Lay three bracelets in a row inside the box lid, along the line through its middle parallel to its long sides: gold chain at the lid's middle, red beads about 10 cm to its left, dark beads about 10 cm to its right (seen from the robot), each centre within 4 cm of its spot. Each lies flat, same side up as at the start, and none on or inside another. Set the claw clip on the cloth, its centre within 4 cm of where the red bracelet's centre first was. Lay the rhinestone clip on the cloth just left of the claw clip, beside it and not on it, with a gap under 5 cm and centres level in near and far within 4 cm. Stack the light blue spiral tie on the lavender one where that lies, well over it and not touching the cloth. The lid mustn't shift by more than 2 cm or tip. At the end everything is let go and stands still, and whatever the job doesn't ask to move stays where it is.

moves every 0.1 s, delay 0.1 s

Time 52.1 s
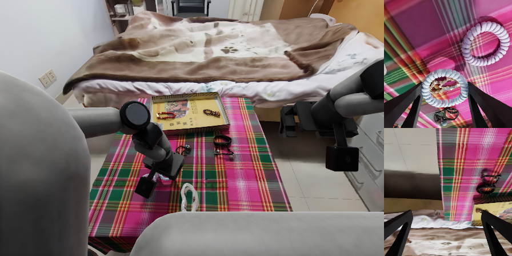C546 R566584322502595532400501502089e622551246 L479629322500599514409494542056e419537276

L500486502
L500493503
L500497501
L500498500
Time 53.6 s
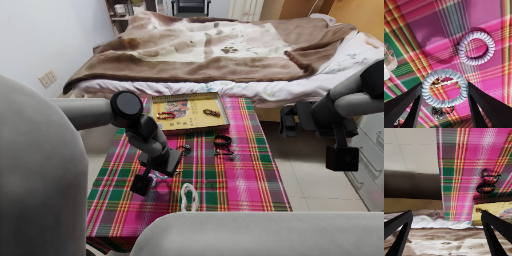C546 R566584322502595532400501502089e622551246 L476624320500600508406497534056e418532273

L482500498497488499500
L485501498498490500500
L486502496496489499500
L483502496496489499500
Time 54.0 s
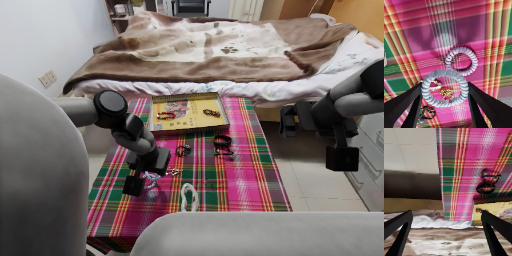C546 R566584322502595532400501502089e622551246 L470623318501600502402501519056e416529269

L485503499498492500500
L491505500499495500500
L494508500
L495508500
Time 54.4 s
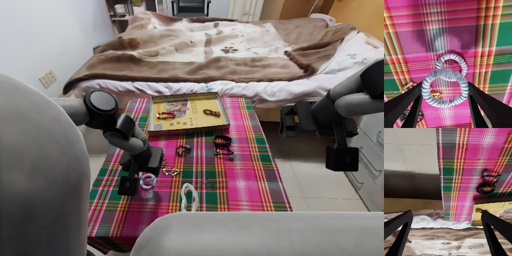C546 R566584322502595532400501502089e622551246 L466623317501600500401501511056e416527267

L495508499
L494508499
L494509499
L494509499
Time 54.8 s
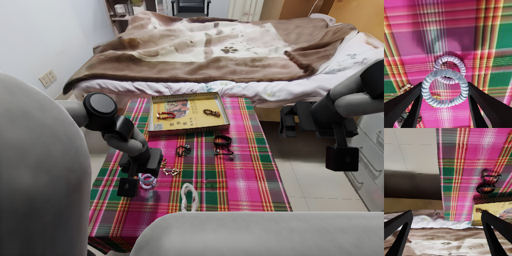C546 R566584322502595532400501502089e622551246 L465625317501600500401501511056e415528267

L495508499
L497505499
L497504500
L497504500
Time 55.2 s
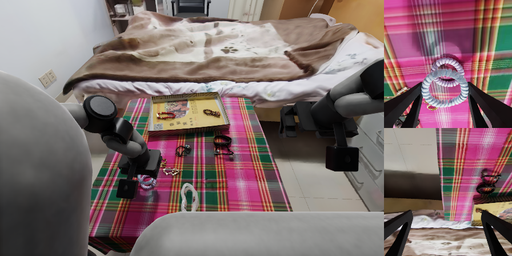C546 R566584322502595532400501502089e622551246 L464626317501600500401501511056e415528267

L498504500
L498504500
L498502500
hold
hold
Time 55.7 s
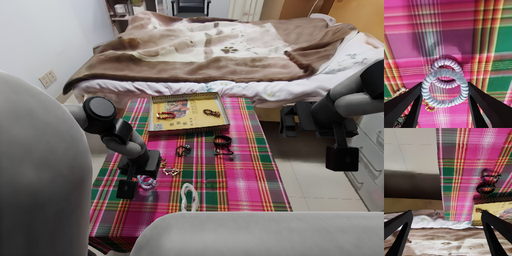C546 R566584322502595532400501502089e622551246 L464627317501600499400501510056e415529267

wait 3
L500505500
L499508500
L500509499
L502505499
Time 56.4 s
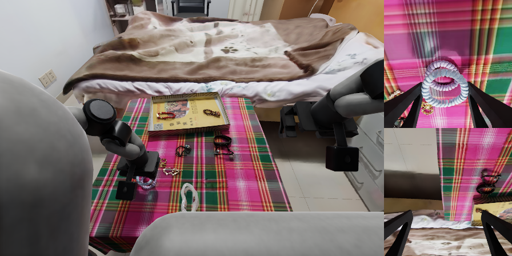C546 R566584322502595532400501502089e622551246 L462629317500600500400500509056e415529267

L504504500
L504504501
L503506501
L503506500
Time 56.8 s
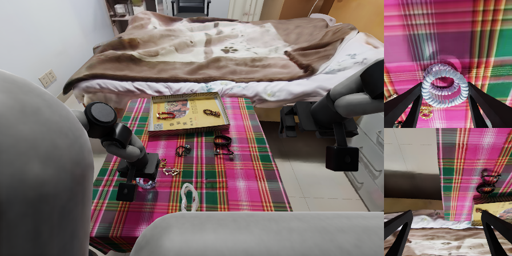C546 R566584322502595532400501502089e622551246 L462631317500600499400500509056e415530267

L503505500
L504503500
L504501501
L504500500
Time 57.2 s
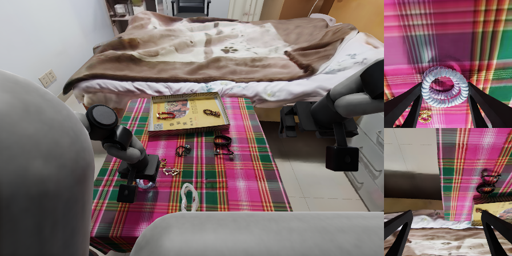C546 R566584322502595532400501502089e622551246 L462632316500600499400500509056e415531268

L504500500
L502500500
L502500500
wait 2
L502500499
L503500498
L502500498
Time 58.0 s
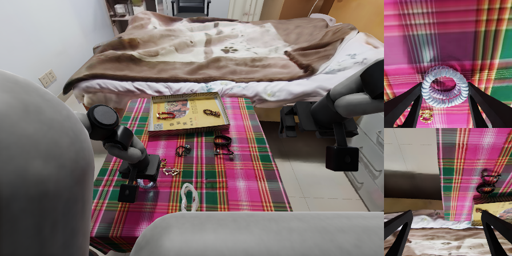C546 R566584322502595532400501502089e622551246 L463632317501600499400501509056e415531268

hold
hold
hold
L501500500500500500518
L500500500500500500518
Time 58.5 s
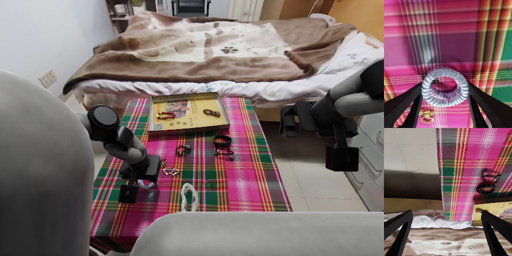C546 R566584322502595532400501502089e622551246 L463632316501600499400501509059e415532268

L500500500500500500513
hold
hold
hold
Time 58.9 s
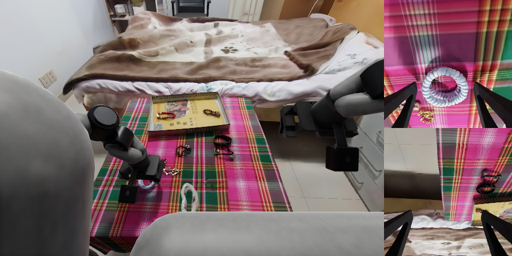C546 R566584322502595532400501502089e622551246 L463632316501600499400501509074e415531268

hold
L500494500
L500488500
L499482500500498500500
L496480501501496501500
L496482502501490501500
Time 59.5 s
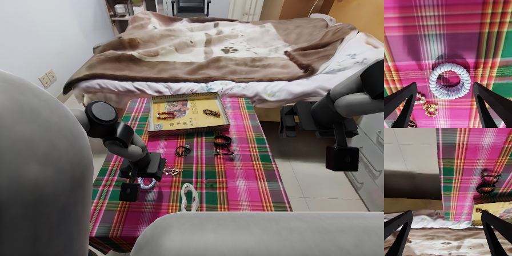C546 R566584322502595532400501502089e622551246 L464628316502600499400502507074e415529267

L497486504500484501500
L498490505500481501495
L500491506500481501495
L501493507500481500490
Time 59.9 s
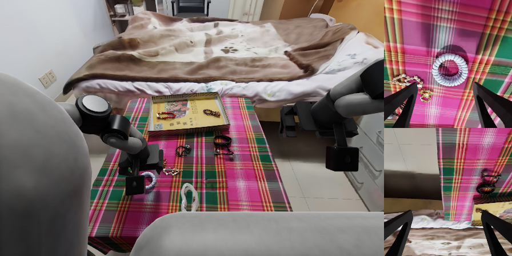C546 R566584322502595532400501502089e622551246 L465623318501600499401501485070e415526264

L501496510500481500490
L502499510500482501491
L504500509500482501500
L507501508500482500500
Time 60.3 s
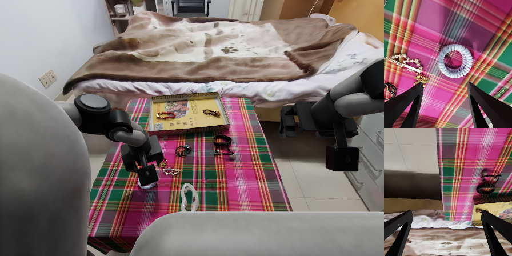C546 R566584322502595532400501502089e622551246 L465621322501600500409500458057e415525264

L507502509500483500500
L506502509500483500500
L507502509500482499500
L507502509500482499500
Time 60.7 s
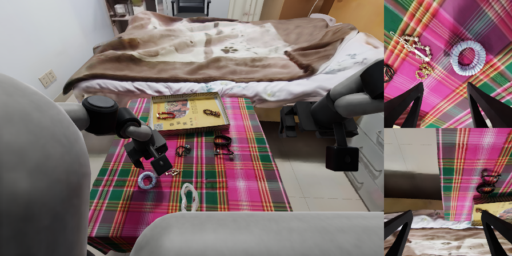C546 R566584322502595532400501502089e622551246 L467622326500600501423501436057e415527266

L506502509500483500500
L507502509500483500500
L508502510500482499500
L506501506500490499500
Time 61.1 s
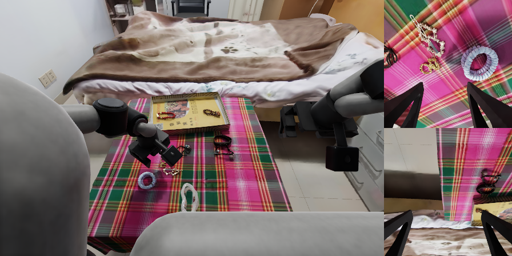C546 R566584322502595532400501502089e622551246 L469623329500600500443500418057e416529269

L505500506500492500500
L504500507500490500500
L505500508500489499500
L503500505500494500500
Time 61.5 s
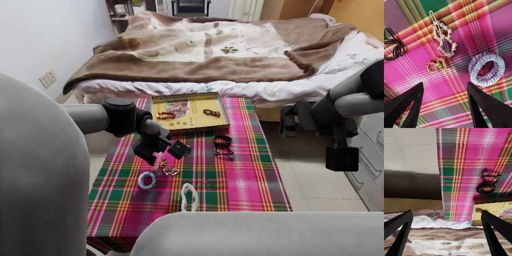C546 R566584322502595532400501502089e622551246 L471623332500600500456500410057e417532271

L502501505501495500500
L502501506501493500500
L503501506500491500500
L503500508501491500500
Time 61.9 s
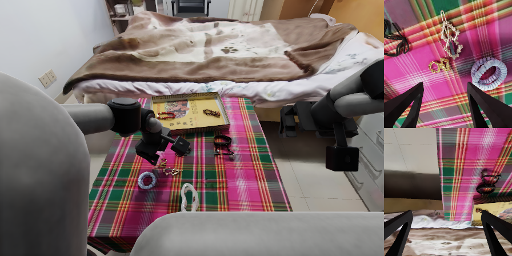C546 R566584322502595532400501502089e622551246 L471623333500600499465499406057e418533273

L502500506501494500500
L501500504
L500499504
L500499504
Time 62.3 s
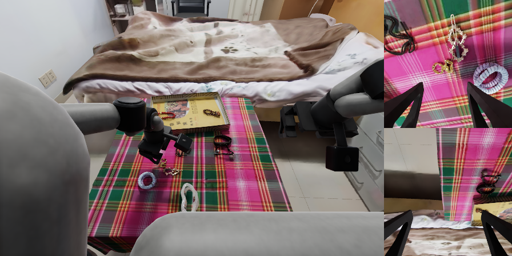C546 R566584322502595532400501502089e622551246 L472624334500600499471499404057e418535275

L499500503
L499500503
L499500503
L499500502
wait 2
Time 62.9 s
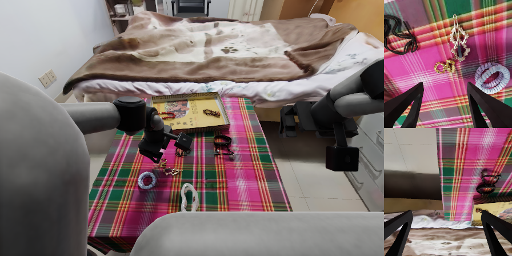C546 R566584322502595532400501502089e622551246 L472623334500600500472500404057e418535275

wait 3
L500509501500497500500
L501517501500494500500
L501515499499496500500
L502513498499498499500
L500513499
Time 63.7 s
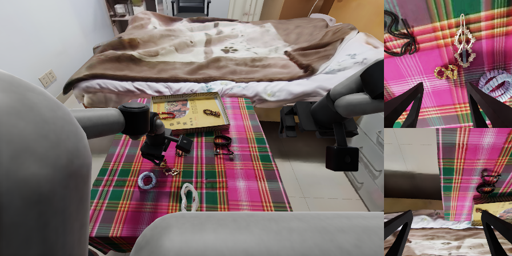C546 R566584322502595532400501502089e622551246 L473628335500600500477500403057e419538276

L500513499500498500500
L500510498
L500508499
L499507499
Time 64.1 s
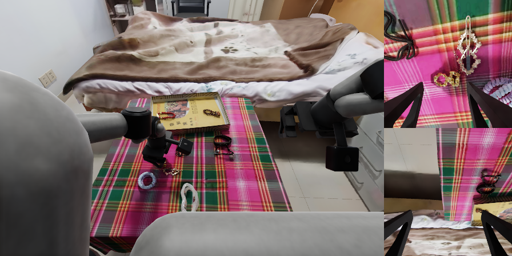C546 R566584322502595532400501502089e622551246 L473632335501600500479501402057e419541277

L499506499
L500505499
L499505499
L500505499
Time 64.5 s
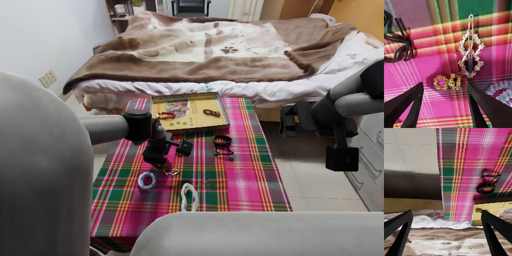C546 R566584322502595532400501502089e622551246 L473634335501600500479501402057e420542278

L500505499
L500505499
L499505498
L500503499
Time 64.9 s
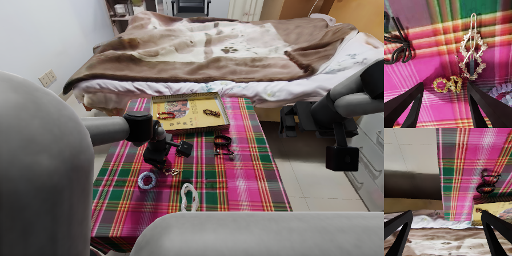C546 R566584322502595532400501502089e622551246 L473635335501600500480501402057e420543278

L500502498
L500502499
L500502498
L500502499
L500502498
L500502498
L500502499
L500502499
L500502498
L500502499
L500502499
L500502498
L500502498500500500495
L500501498500500500495
L500501499500500500490
L500501500500501501490
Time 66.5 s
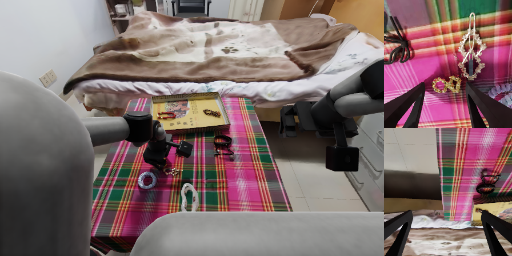C546 R566584322502595532400501502089e622551246 L473635335501600500480500402051e420543278

L499501498500501501490
L500500498500500500490
L499501497499500500490
L499501498500500501490
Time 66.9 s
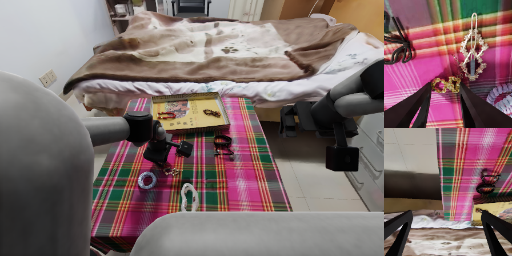C546 R566584322502595532400501502089e622551246 L473635336501600501479501402036e420543278

L500501498500501500491
L500500497499500500495
L500501498499500500495
L499500502500500500495
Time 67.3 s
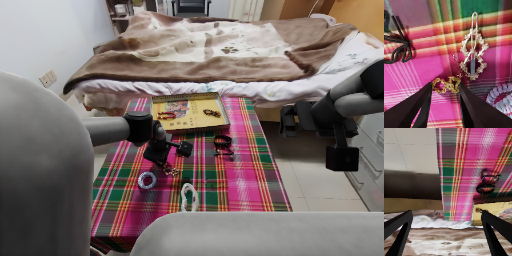C546 R566584322502595532400501502089e622551246 L473635336501600501480501402035e420543278

L499499506500501500505
L499495509
L498493510
L501482512
